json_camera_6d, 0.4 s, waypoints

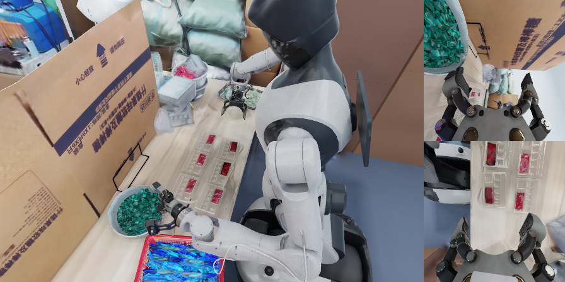R 111 -118 1313, -16 97 21, -97 -19 14, 115. L -211 202 970, -73 -42 53, -7 -73 -68, 115. Camera 1027, -1 -69 -72
{"right": {"position": [0.111, -0.118, 1.313], "rotation": [-0.177, 0.181, -0.967, -0.972, -0.188, 0.143], "gripper": 0.115}, "left": {"position": [-0.211, 0.202, 0.970], "rotation": [-0.676, 0.531, -0.511, -0.067, -0.734, -0.676], "gripper": 0.115}}

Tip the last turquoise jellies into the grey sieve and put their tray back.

{"done": true}
